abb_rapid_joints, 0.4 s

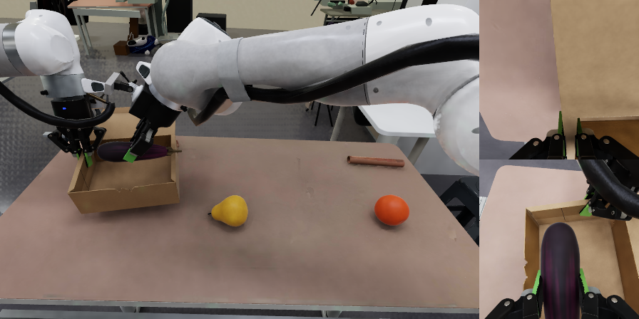R joints 28 36 31 -79 14 137 -56, 442 281 173, -11 61 -79, 99 17 0, 43. L joints -8 3 12 -118 -5 103 -3, 473 426 110, -30 -7 -95, 20 -98 1, 12. Camera -64 33 559, 78 -2 -62, 1 -100 4
T_ROB_R: MoveAbsJ [28.1,36.1,31.3,-79.5,13.9,136.5,-55.7], vmax, fine, tool0;
T_ROB_R: g_MoveTo 43.4;
T_ROB_L: MoveAbsJ [-8.4,2.9,12.2,-117.6,-4.6,103.1,-2.8], vmax, fine, tool0;
T_ROB_L: g_MoveTo 12.2;

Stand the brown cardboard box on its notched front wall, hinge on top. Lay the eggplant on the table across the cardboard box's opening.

T_ROB_R: MoveAbsJ [22.2,27.4,34.0,-92.6,18.9,140.4,-59.4], vmax, fine, tool0;
T_ROB_R: g_MoveTo 3.2;
T_ROB_L: MoveAbsJ [-11.0,-4.2,9.6,-122.7,-3.0,111.5,-7.5], vmax, fine, tool0;
T_ROB_L: g_MoveTo 0.1;
